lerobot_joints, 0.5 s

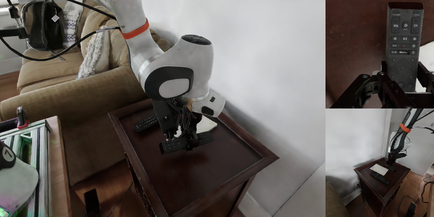R joints -4 30 -1 -134 0 164 7, 496 -48 53, -2 -1 -100, 23 97 -1, 48. Camera 258 -366 530, 33 69 -64, 89 -45 -3
{"j1.pos": -4.3, "j2.pos": 29.5, "j3.pos": -1.1, "j4.pos": -134.2, "j5.pos": 0.0, "j6.pos": 163.9, "j7.pos": 7.2, "grip.pos": 54}

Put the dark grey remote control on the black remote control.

{"j1.pos": 3.2, "j2.pos": 27.6, "j3.pos": 1.6, "j4.pos": -137.1, "j5.pos": -3.9, "j6.pos": 164.9, "j7.pos": 7.4, "grip.pos": 8}
